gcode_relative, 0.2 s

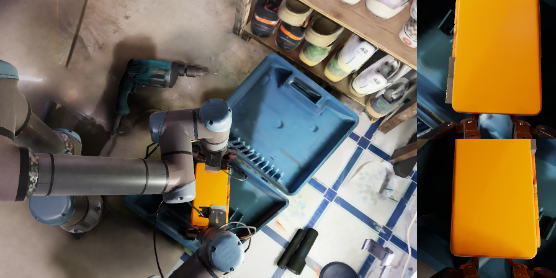R 239 -89 98, 0 20 -98, 64 -76 -15, 37. L 407 50 96, -10 -9 -99, -65 76 0, 38. Camera 232 -101 1129, 20 20 -96, 70 -71 0

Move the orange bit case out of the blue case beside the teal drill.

T1 G91 G1 X0.1 Y-0.5 Z0.0 A0.0 B0.0 C0.0 S36.6
T2 G91 G1 X-0.1 Y0.1 Z-0.4 A0.0 B0.0 C0.0 S37.1
